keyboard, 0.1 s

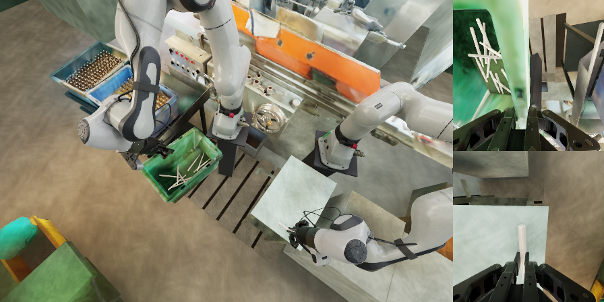R 333 937 29, -20 96 18, -60 2 -80, 12. L -237 747 361, 43 86 27, -69 12 71, 17. Camera 897, 3 90 43, 100 -3 0

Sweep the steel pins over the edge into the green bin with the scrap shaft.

R> x12 L> a13 r15 w15 e2 x17
